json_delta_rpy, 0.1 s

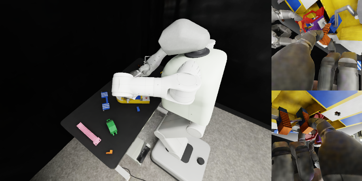R 475 -38 71, 15 40 -90, -79 -49 -35, 18, tips -43 -82 195, -42 -109 196, -24 -79 96, -4 -83 91, 16 -88 80. L 460 65 91, 10 -55 -83, 81 53 -26, 18, tips -42 81 195, -42 108 195, -25 76 100, -5 79 94, 14 83 85. Camera -22 656 935, 36 -57 -74, -84 -54 0

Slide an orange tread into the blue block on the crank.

{"right": {"grip": 0.07}, "left": {"position": {"x": 0.2, "y": -0.2, "z": -0.8}, "grip": 0.00}}
